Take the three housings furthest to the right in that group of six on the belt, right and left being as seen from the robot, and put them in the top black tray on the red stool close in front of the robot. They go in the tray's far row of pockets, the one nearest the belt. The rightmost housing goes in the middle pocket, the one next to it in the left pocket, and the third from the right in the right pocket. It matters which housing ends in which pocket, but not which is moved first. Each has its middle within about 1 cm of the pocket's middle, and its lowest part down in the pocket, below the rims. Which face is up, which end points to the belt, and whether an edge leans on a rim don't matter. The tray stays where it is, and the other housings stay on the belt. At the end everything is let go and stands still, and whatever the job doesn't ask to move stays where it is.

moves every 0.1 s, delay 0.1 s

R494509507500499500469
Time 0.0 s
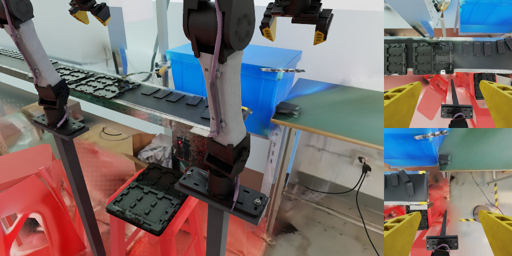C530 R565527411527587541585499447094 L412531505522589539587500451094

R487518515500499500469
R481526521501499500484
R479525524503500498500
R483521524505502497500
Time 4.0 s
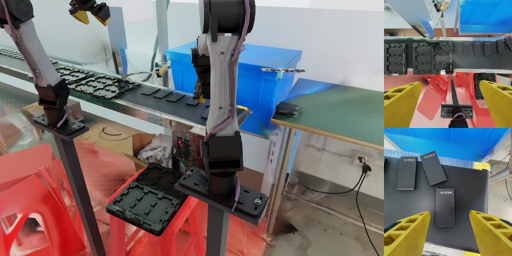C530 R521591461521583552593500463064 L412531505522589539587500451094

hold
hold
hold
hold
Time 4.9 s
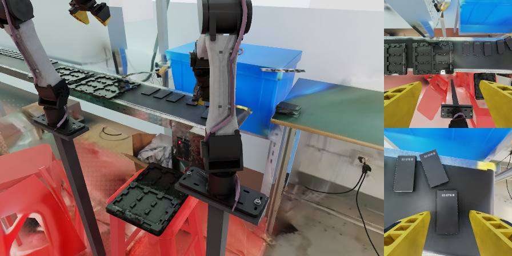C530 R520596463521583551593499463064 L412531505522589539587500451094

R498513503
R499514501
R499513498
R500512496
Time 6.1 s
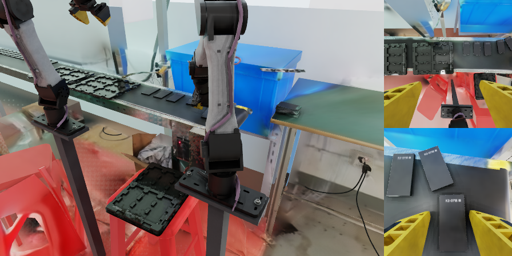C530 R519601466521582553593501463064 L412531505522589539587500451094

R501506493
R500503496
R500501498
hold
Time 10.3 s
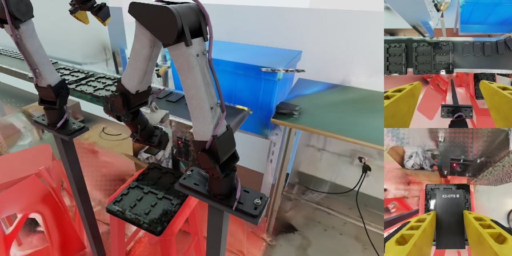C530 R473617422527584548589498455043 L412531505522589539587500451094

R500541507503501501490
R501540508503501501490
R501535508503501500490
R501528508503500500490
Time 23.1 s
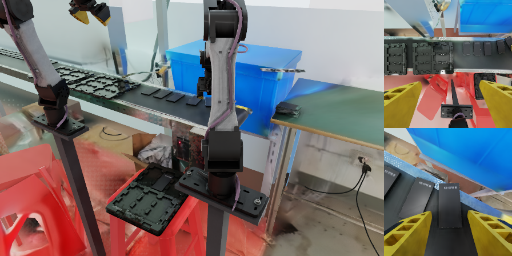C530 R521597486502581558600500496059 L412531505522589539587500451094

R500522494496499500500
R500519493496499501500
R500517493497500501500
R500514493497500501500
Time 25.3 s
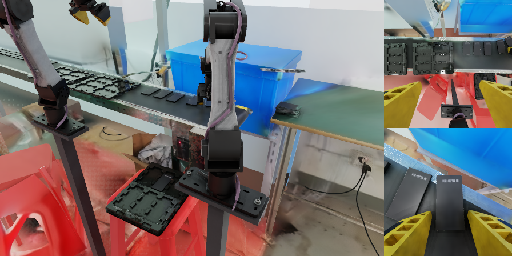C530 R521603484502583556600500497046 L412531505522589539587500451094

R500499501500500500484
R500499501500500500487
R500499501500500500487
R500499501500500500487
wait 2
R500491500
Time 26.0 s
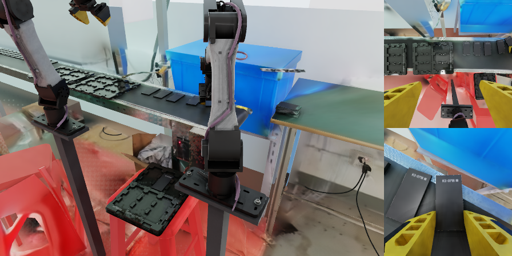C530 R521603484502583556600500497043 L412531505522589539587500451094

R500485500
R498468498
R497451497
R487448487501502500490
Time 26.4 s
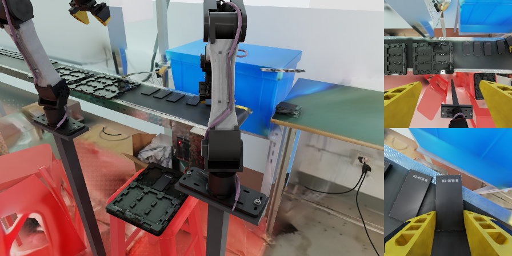C530 R521600484502585553600500497043 L412531505522589539587500451094

R477451479503503500490
R471462470502505500490
R465482463499506500490
R467497459497508500490
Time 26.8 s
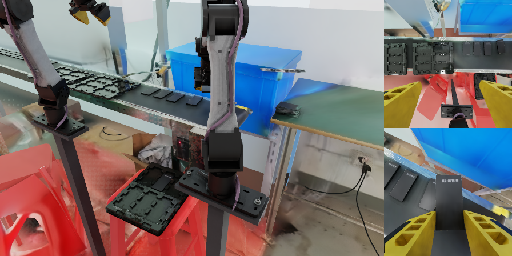C530 R513585479502582557600501496043 L412531505522589539587500451094

R471502459497510500490
R483500469499509500490
R483495472501510499490
R481493472502511499490
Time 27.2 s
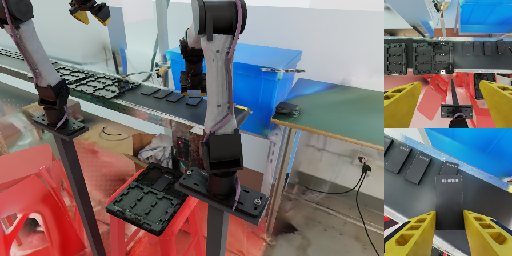C530 R503587470504584554600501492043 L412531505522589539587500451094

R476494466502512499490
R480494472502509499490
R483495471502510499490
R484496470502512499490
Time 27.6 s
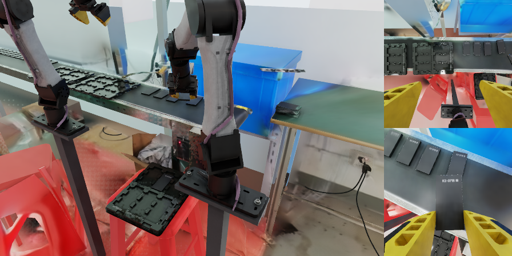C530 R493587462506584554599501488043 L412531505522589539587500451094

R480497464501513498490
R484496470501511498490
R485496470501511498490
R487497469502513498490
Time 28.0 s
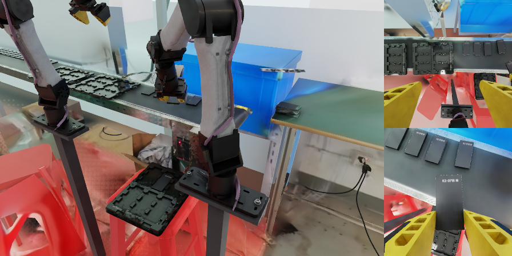C530 R484587454509584553598501482043 L412531505522589539587500451094

R484497464502514498490
R488497470502511498490
R489499469502512498490
R489500469502513497490
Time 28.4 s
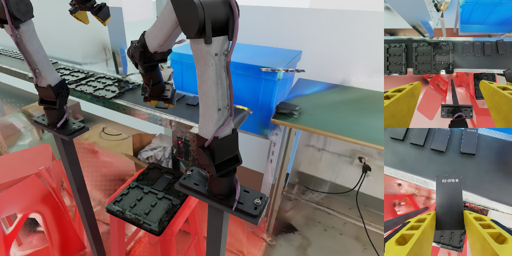C530 R475587445512584552597501475043 L412531505522589539587500451094

R485501466502513497490
R488501473502510497490
R489506477502511497490
R490513477502512496490
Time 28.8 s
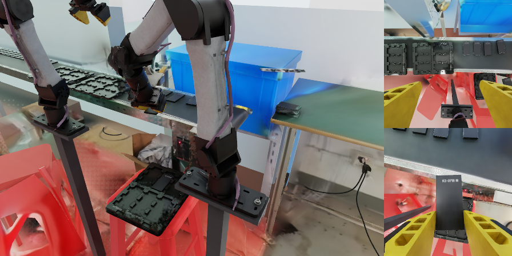C530 R468588436515584552595502469043 L412531505522589539587500451094

R485517474502512495490
R489513478502510495490
R492516481503510496490
R496521484504510496490
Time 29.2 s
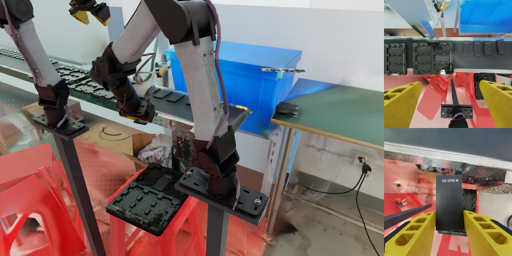C530 R460594429518585550593502463043 L412531505522589539587500451094

R494529483504510496490
R496523486504507496490
R496525491505506497490
R498527496505505498490
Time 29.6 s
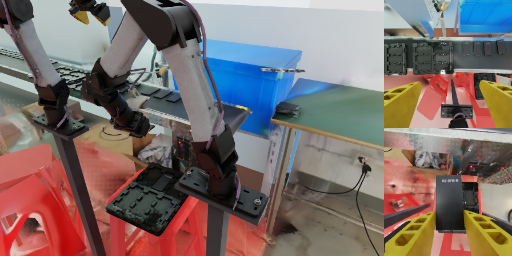C530 R457603424523585547590500457043 L412531505522589539587500451094

R498536497505504497490
R500529496505503497490
R503530498505502497490
R506532500505502497490
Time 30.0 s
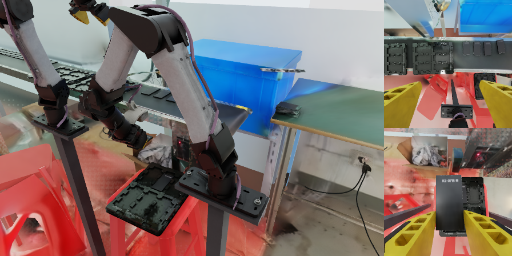C530 R454614424523585547589501455043 L412531505522589539587500451094

R510541500504501496490
R512534499503501495490
R512533500504501496490
R510532503504501497490
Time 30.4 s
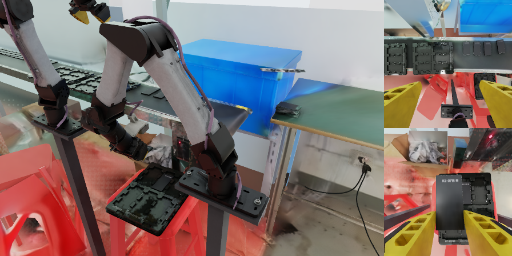C530 R454626424524585548589501454043 L412531505522589539587500451094

R511536503504501496490
R514534501503501495490
R513527501503500495490
R511519503504500496490
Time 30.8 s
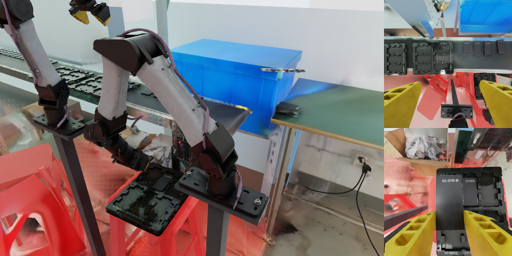C530 R454637424523585548589501454043 L412531505522589539587500451094

R511516503504500496490
R512514502504501496490
R512511502503501495490
R512509502503501495490
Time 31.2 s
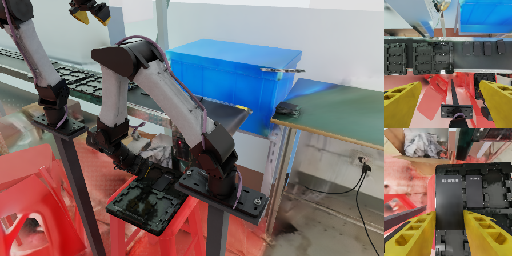C530 R454642424522585548589502455043 L412531505522589539587500451094

R512508502503501495490
R512508502503501495490
R513508502503500494490
R513506502503500494490
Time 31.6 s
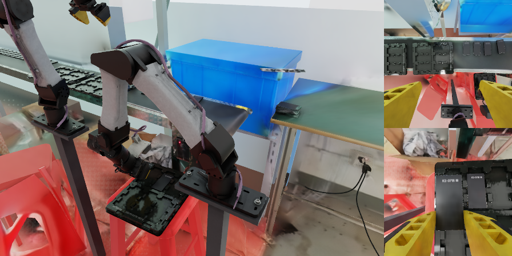C530 R454645425522585549589503454043 L412531505522589539587500451094

R513503501503500494490
R512500501503501494490
R512499501503501494490
R513499501502501494490
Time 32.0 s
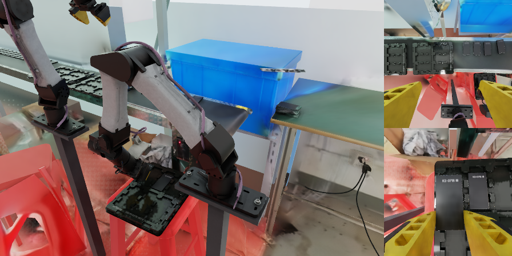C530 R453646425521585549589504455043 L412531505522589539587500451094

R515500500502501493490
R514501499502501494490
R512501498501500495490
R509501497500500496490
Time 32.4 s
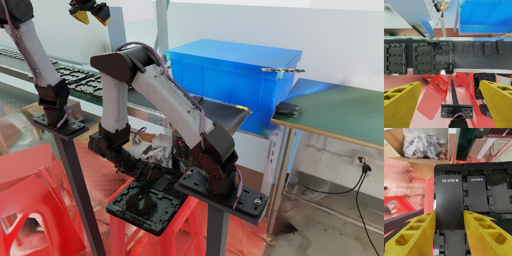C530 R455646426524582551589502454043 L412531505522589539587500451094

R507500497
R504500498
R502501498
hold
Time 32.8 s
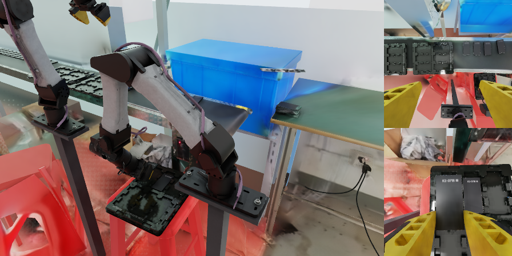C530 R457646425527582551589499454043 L412531505522589539587500451094

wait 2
R501506504
R503511508
R502512509
R498512509
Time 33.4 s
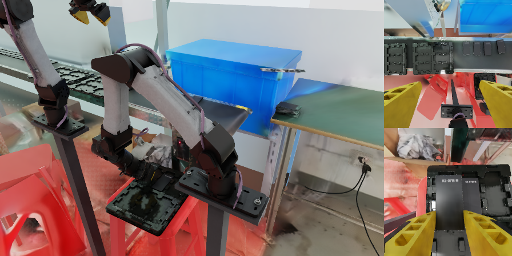C530 R460648426529582549588496454043 L412531505522589539587500451094

R492510509501499503490
R489508509502499504490
R489507510502499504490
R490506509502499503490
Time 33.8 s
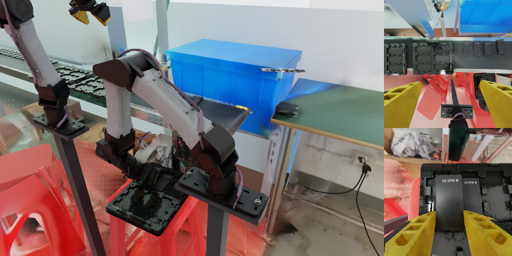C530 R461652426529582549589496454043 L412531505522589539587500451094

R490506508502499503490
R490507507502500503490
R491506506502500503490
R491503506502500503490
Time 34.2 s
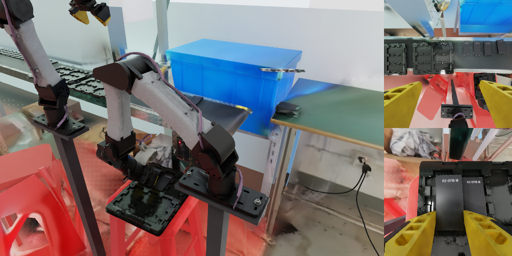C530 R461654427530582549589495454043 L412531505522589539587500451094

R491500506502500504490
R490499506502500504490
R491498506502500504490
R491499506502500503490
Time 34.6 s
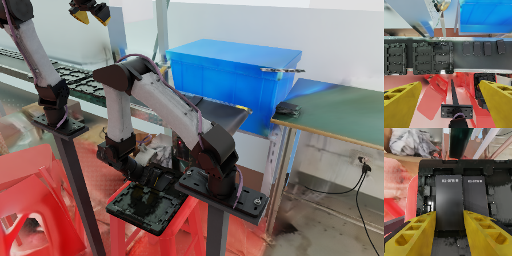C530 R460655427529582549589496454043 L412531505522589539587500451094

R492499505502500503490
R494499504
R498500501
hold
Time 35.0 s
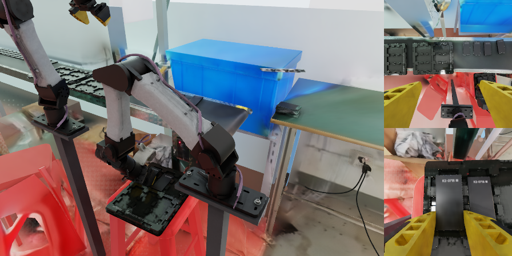C530 R458655428527582551589499454043 L412531505522589539587500451094

hold
hold
R501500499499500500514
R501500499499500500508
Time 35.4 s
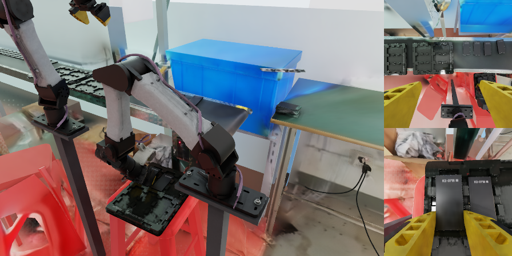C530 R458654428527582551589500454045 L412531505522589539587500451094

R501500499499500500505
hold
hold
hold
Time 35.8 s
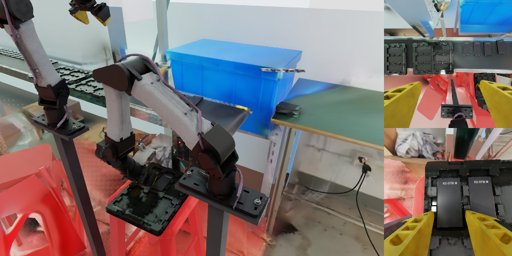C530 R458654429527582551589500454051 L412531505522589539587500451094

hold
R500490498
R499480498
R497459496
R491438497
R487423496
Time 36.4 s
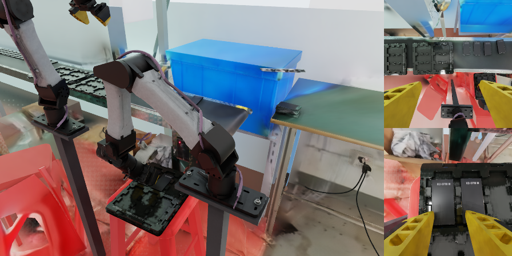C530 R460647427529582550589497454051 L412531505522589539587500451094

R488420494
R494424489
R498428485
R504429488498500497500
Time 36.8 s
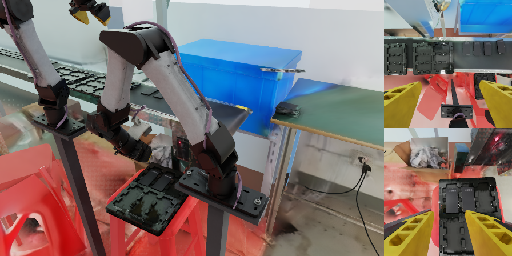C530 R456623428525582552589502454051 L412531505522589539587500451094

R506426493498499497500
R510426505
R514426515
R525438528
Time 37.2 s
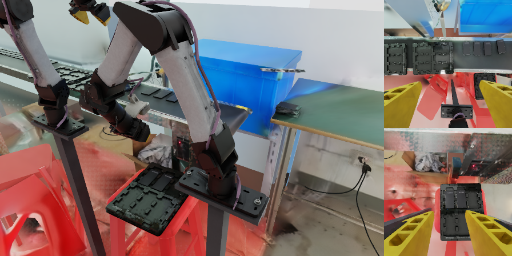C530 R457602428526582552589501454051 L412531505522589539587500451094

R533448538498498498500
R533465538498497498500
R526475536498495499500
R519481534499493501500
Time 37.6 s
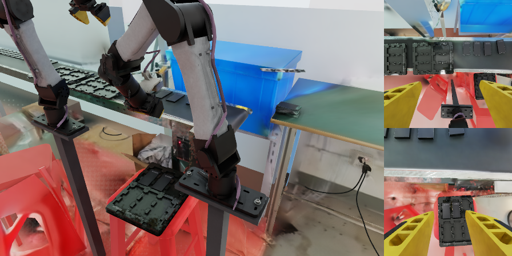C530 R471592441531582549587497451051 L412531505522589539587500451094

R506483525501493503500
R505484529502494504500
R505484534503494505500
R509485541504495506500
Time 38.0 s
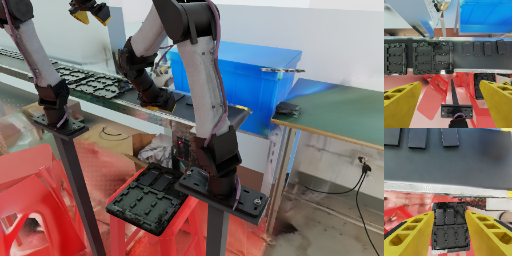C530 R478591447531583547589493454051 L412531505522589539587500451094

R506487534504496506500
R506491534504496505500
R506495536503495504500
R509496542503495504500
